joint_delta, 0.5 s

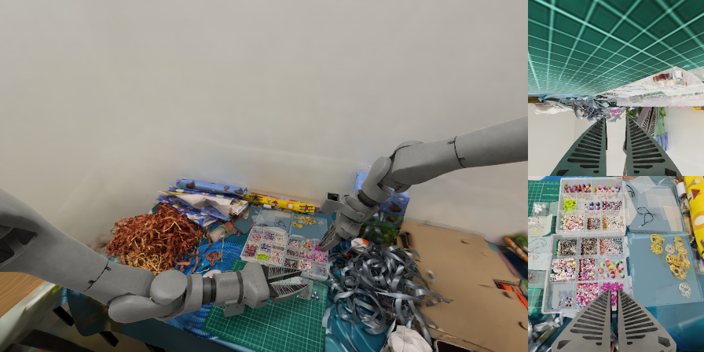R joints 59 -48 -141 -96 66 -24 29, 524 -182 26, 10 33 -94, 96 -29 0, 9. L joints -31 47 149 -106 126 40 -9, 383 -79 60, 28 -92 -29, 96 29 0, 33. Base. Camera 44 24 622, 84 -1 -54, -1 -100 0

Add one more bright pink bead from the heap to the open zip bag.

R498501501504500502504491 L500500500500500500500497
